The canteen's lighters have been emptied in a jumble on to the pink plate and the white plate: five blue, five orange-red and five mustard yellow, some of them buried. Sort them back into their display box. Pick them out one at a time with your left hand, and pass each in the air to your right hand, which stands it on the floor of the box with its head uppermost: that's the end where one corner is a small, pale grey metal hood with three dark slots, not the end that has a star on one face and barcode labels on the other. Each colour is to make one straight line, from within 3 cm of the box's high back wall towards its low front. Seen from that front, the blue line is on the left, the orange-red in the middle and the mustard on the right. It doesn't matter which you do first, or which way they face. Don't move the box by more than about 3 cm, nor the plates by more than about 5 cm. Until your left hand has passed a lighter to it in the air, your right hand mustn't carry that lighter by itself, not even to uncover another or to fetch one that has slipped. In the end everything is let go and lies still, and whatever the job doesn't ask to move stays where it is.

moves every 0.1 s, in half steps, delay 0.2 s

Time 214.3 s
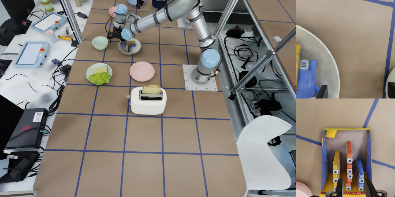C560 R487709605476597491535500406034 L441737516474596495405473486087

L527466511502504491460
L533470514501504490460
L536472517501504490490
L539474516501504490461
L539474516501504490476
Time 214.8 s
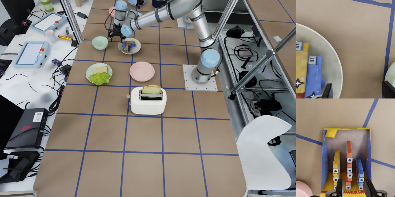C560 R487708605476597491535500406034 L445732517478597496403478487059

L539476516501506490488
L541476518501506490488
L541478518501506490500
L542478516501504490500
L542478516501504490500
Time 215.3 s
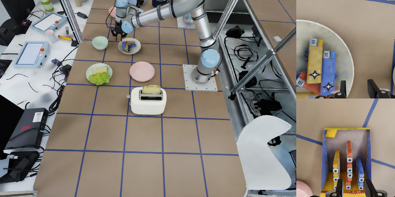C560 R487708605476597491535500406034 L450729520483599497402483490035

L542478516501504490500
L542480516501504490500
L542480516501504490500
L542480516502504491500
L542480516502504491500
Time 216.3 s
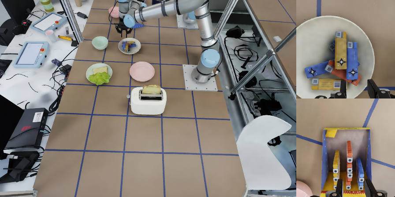C560 R487708605476597491535500406034 L461724525492600499401492493035

L525488509500502494500
L525488509501502496500
L522488509501502496500
L520488507
L519490506501502496500
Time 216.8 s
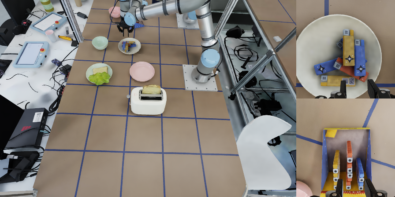C560 R487708605476597491535500406034 L465722526495600499400495495035

L517492505
L517492505
L514492505501502496500
L514492505
L513494504
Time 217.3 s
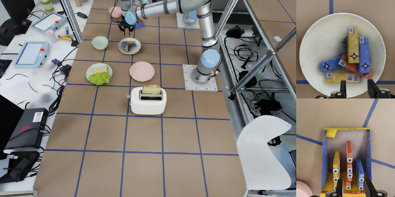C560 R487708605476597491535500406034 L468721527497600499400497496035

L510492504
L509492502
L509492502
L509494502500502497500
L509494502
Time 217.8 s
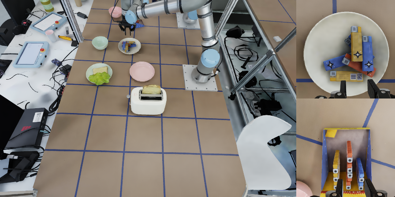C560 R487708605476597491535500406034 L469720528498600499400498496035

L509496502
L507494504
L507494504
L507492504
L507492504
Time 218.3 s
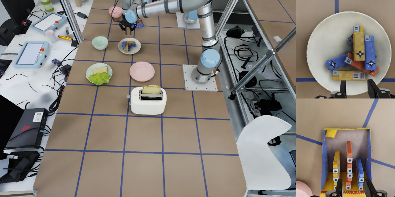C560 R487708605476597491535500406034 L470720528500600499400500497035

L509492502501500499500
L507494501
L506496500
L503496500
L501498499
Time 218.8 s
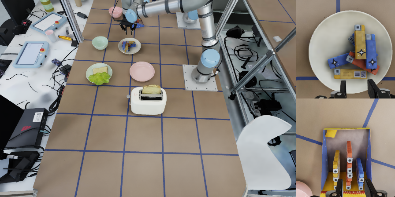C560 R487708605476597491535500406034 L471720529500600500400500497035

hold
hold
hold
hold
hold
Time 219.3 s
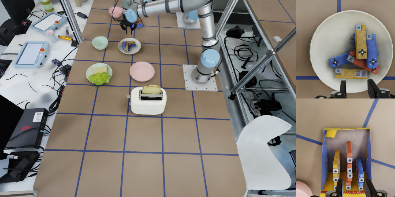C560 R487708605476597491535500406034 L471719529500600500400500497035

hold
R498500496 L496508499503502497500
R497500492497502500500 L489514498507502495500
R495500488494502500500 L481522497510502492500
R493500483492504500500 L476530494511502491500
R493500481492504500500 L471534493512502489500
R493500481492504500500 L470536494515502489500
R492500479492504500500 L468538493515502489500
R493500478492504500500 L468538493516502488500
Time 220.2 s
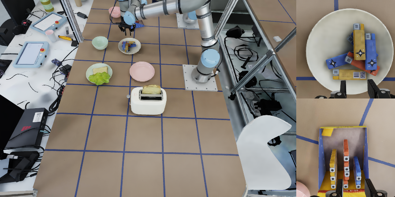C560 R486708602476596488533497406034 L468723528505600506400505498035

R492500476492504500500 L468538493516502488500
R492500476489504501500 L468538493516502488500
R492502476489506501500 L470538494516502488500
R490502478489506501500 L470538494516504488500
R492502479490506499500 L473540494515504489500
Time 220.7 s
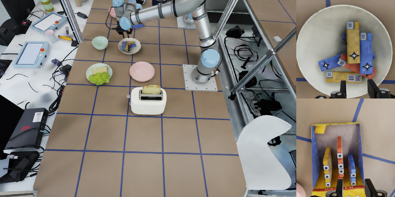C560 R485708599475596484532493405034 L464728527511599514401511500035

R492502479490504499500 L474542496515504489500
R493500478492504500500 L477544498512502489500
R493500478492504500500 L482544500510502492500
R492500476492504500500 L487542502505500494500
R492500476490504499500 L492538503
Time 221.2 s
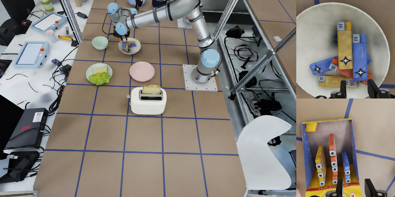C560 R484708595475595480529487405034 L460735526517596521401516503035

R492502476490504499500 L496532504
R492502476490504499500 L499528504
R493502478490506499500 L500524506
R493500478490506499500 L502522504
R492500479490506499500 L503518506
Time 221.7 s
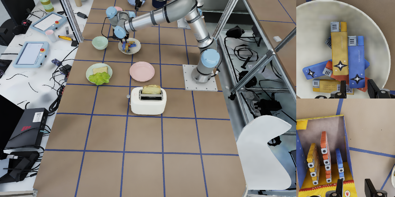C560 R483708592475594476527483405034 L459738526517596522402517503035

R490500478489504501500 L502514504
R490500478489504501500 L502510504500500500464
R492500476490504499500 L503508503500500500464
R493502478490504499500 L503506503500500500464
R493502478490504499500 L501506501
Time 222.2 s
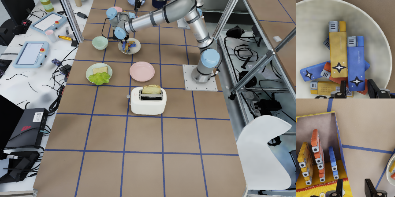C560 R482708589474592471524477406034 L460740527517596522402517503030

R493502478490504499500 L500496500500500500475
R492500476490504499500 L500490500500500500476
R492500476490504499500 L500478497500500500476
R492500476490504499500 L498466496
R492500476490504499500 L497456497
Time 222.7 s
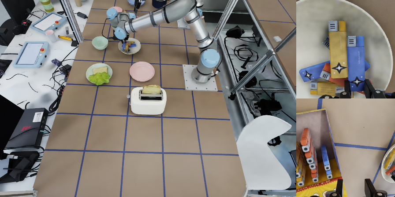C560 R482709586474591467522473406034 L460741527517596522402517503024

R493502478490506499500 L496448499500496500490
R493502478490506499500 L497454500500480497490
R493502478490506499500 L499462501501464493490
R493502478490504499500 L500468503501450490490
R493502478490504499500 L503474503502442489490
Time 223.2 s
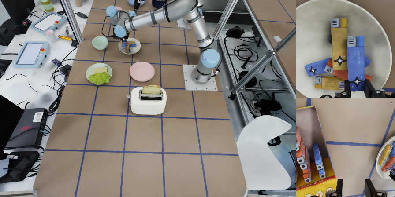C560 R480708582474589463520468407034 L460736527518596522402519499025

R493502478490504499500 L504478504501438487490
R493502478491504498500 L504480504501436487490
R493502478491504498500 L504480504502436486490
R493502478491504498500 L504480504502434486490
R492500476490504499500 L504482504502434483490
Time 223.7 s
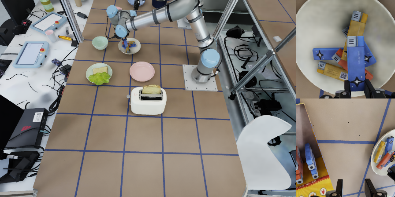C560 R480709579474588460518463409034 L461733528516595528408525469025

R492502476490504499500 L504482504502434483490
R492502476490504499500 L506482505503436481490
R493502478490504499500 L506482505503436481490
R493502478489504498500 L506482505502436480490
R493502478489504498500 L506484505503436479490
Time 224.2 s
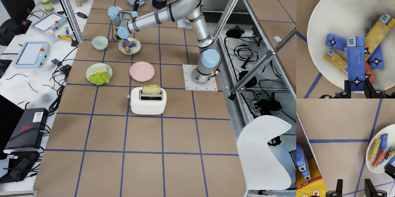C560 R479709576473586456516459410034 L462731529514593534426533441025

R493502478490504496500 L506484505503436479490
R493502478491504498500 L506484505504436477490
R492500476491504498500 L506484505504436477490
R492500476491504498500 L506484505504436477490
R492500476490504499500 L507484507504438474490
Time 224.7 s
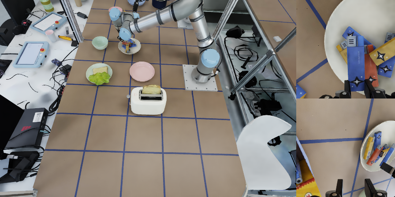C560 R478709572474584452513454412034 L464730530512590541457542420025

R492500476490504499500 L507484507504438474490
R493500478489504498500 L507484507504438474490
R493502478489504498500 L506484508506438473490
R493502478490504496500 L506484508506438473490
R493502478490504496500 L505484507506440473490
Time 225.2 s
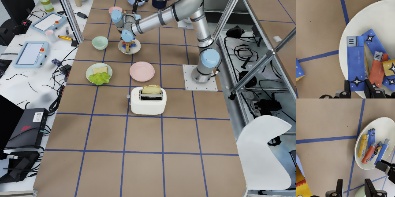C560 R477709569473581448511449414034 L465729531511588546488547413025

R493502478491502498500 L506486505507440471490
R493500478491502498500 L506486505506440470490
R492500476491502498500 L507486507507440468490
R492500476490504496500 L507486507507440468490
R492500476489504498500 L507486507507442468490
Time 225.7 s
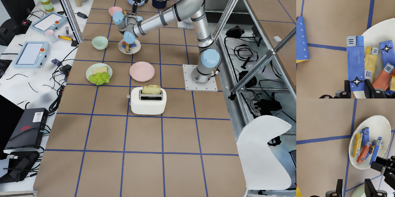C560 R476709566474579445509445417034 L466728533509585552523549416025

R493502478489504498500 L507486507507442468490
R493502478489504498500 L507486507508442467490
R493502478491504498500 L507486507507442466490
R493502478490504496500 L507486507508442464490
R495502476490504496500 L507486507508444464490
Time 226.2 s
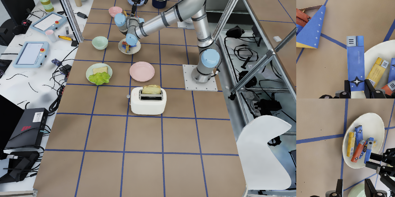C560 R475709562474576441506440420034 L468726534506582557558544431025

R493502478490502496500 L507486507508444464490
R493500478491502498500 L507486507508446464490
R493500483493502499500 L504488504508458473490
R493500483493502499500 L504488504507460474490
R495500485493502499500 L504488504507464474490
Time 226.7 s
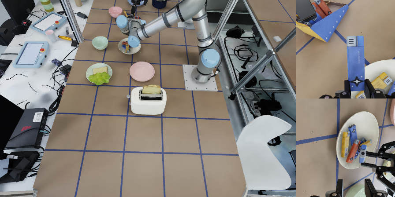C560 R474709559474574438504436423034 L469725535505578562581533452025

R495502485494502497500 L503488503506466476490
R495502485494502497500 L503488503506468476490
R495502488494502497500 L503490503506468478490
R495502488494502497500 L503490503506470478490
R497500489 L503490503506474481490
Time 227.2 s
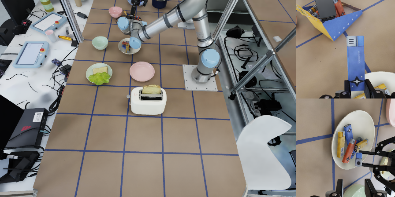C560 R473709557474572436503434425034 L470725536503576565592523468025

R497500489 L503490503505476483490
R497500489496502499500 L501490501505478483490
R495500490 L501490501503478484490
R495500490 L501490501505480486490
R497500492496500499500 L501490501505480486490
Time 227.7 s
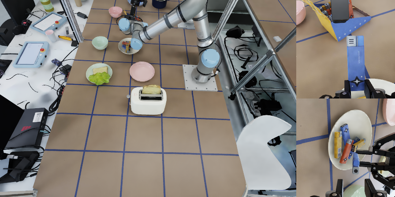C560 R473709555474571434502432426034 L471724537502574567597515480025

R497502492 L500492500504484487490
R498502493 L500492500504484487490
R497502492496500499500 L499492501504484487490
R497500492 L499492501504482487490
R497500492496502499500 L500492503504482487490
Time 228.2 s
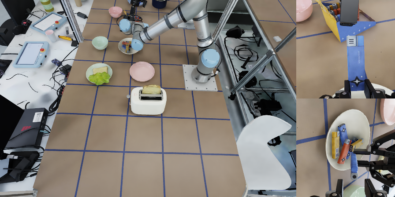C560 R473709554474570433501431428034 L471724537502572569599507490025

R497500492 L501492501505482486490
R495500493 L501492501504484487490
R497502494 L500492500502488491490
R498502496 L499492499501492496490
L499492499
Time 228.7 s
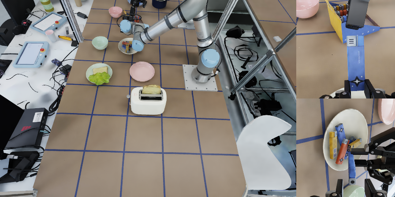C560 R472709553474569432500430429034 L472724538501571571600500498025

L497492497
L497492497
L497494497
L499496499
hold
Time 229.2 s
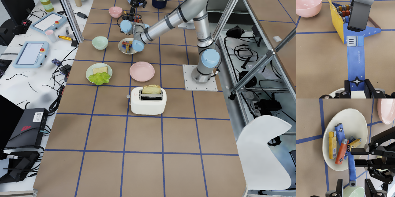C560 R472709553474569432500430429034 L472723538500571571600500500025

hold
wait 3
R501504496499500499495
R502508491497500500495
R502514486497500500495
R502520480
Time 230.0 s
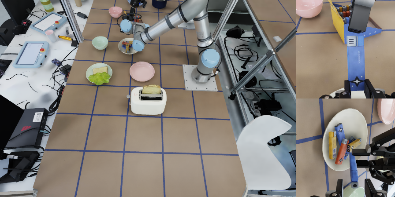C560 R472710552474569432500430429034 L472722538500571571600500500025

R502524477
R503526476
R502522480500500500494
R502516486500500500494
R502512491501500499489
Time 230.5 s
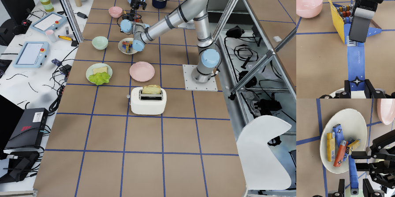C560 R472713549474568431500429430029 L472722538500571571600500500025

R501508496501500499489
R501506499501500499476
R501504499500500500477
R500502500500500500481
R500500500500500500482
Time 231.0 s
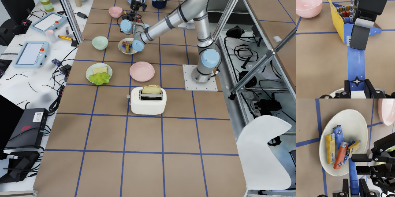C560 R472714548474568432500429429015 L472723538500571571600500500025

R500500500500500500488 L500498500500500500514
R500500500500500500488 L500498500500500500513
R500500500500500500488 L500498500500500500513
L500498500500500500513
L500498500500500500512
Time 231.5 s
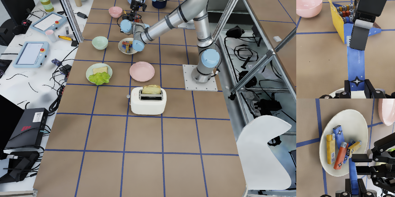C560 R472714548474568432500429429012 L472723538500571571600500500026

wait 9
R500500506 L498500490
R501500511 L499500480
R501500520 L499500475497508506500
R500500527 L500500473496514513500
R500498530504500501490 L500502479493526523500
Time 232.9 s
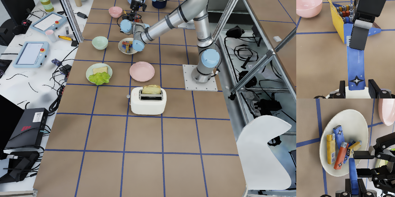C560 R472714549474568432500429429012 L471722536500571571600501500038

R502498531507498504490 L501502484487534532500
R503498532512496505490 L501502487485540538500
R505498534514496505490 L500502492484546542500
R506498535516496506490 L500500494484548542500
R507498534517496505490 L500500494484550542500
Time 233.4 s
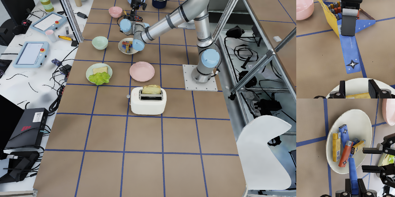C560 R473714553474570434502432427012 L472722534500574567598514484038

R509498535517496505490 L500500494484552542500
R510498533517494505490 L500500494482552541500
R510498533517494505490 L500500494484552539500
R510498533517494505490 L500500494484554539500
R510498533517494505490 L501500496483554536500
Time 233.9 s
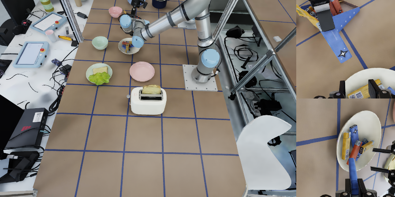C560 R474714558474575440506439421012 L472722533500580560583533455038

R510498533517494505490 L501500496483556536500
R510498533517494505490 L501500496483556536500
R510498533517494505490 L500500494483556536500
R510498533517494505490 L500500494483556533500
R510498533517494505490 L500500494483558533500
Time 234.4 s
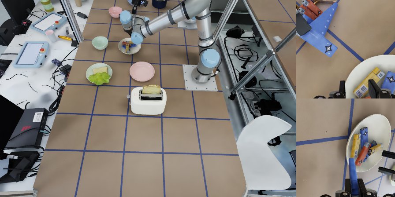C560 R475713563474579445510446417012 L472722532500585553562542433038

R510498533517494505490 L500500494482558532500
R512498535519494503490 L500500494483558531500
R512498535517494502490 L500500494483558531500
R512498535517494502490 L500498494485560529500
R510498533517494502490 L501498496483560528500
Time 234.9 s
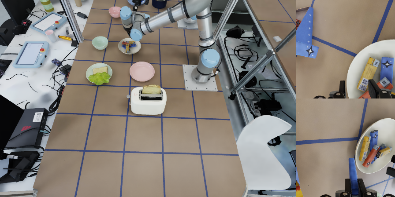C560 R477713567473584452514454412012 L472722532500589545531543415038

R510498533517494502490 L501498496483560528500
R510498533519494503490 L501498496483562525500
R510498533517492505490 L500498494483562525500
R510498533517492505490 L500498494484562523500
R512498532517492502490 L500500494483562522500
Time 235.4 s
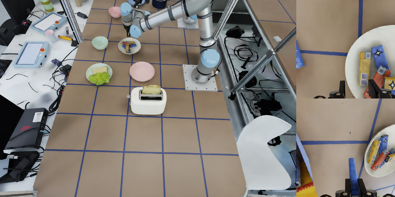C560 R478713572474587459517462409012 L472722531500593538497538407038

R512498532517492502490 L500502494483562522500
R512498532517492502490 L501502496483562519500
R510496533517492502490 L501502496483564519500
R510496533517492502490 L501502496484564518500
R510496533517494502490 L500502494482564516500
